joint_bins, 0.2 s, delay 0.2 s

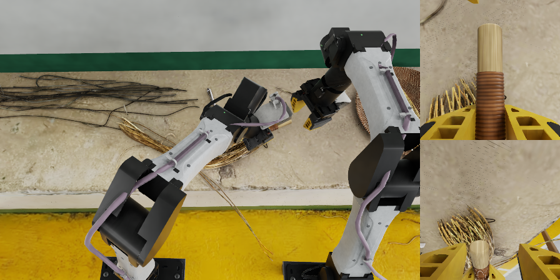R joints 2 127 117 -89 -14 66, 396 -174 121, -14 24 -96, -90 -43 3, 43. L joints -33 109 76 -23 20 26, 365 -76 97, 26 -57 -78, -91 -42 1, 20. Camera 61 59 787, 37 1 -93, 2 -100 0

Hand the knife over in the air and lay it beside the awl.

124 110 112 133 143 116 120 125 130 130 132 117 113 0
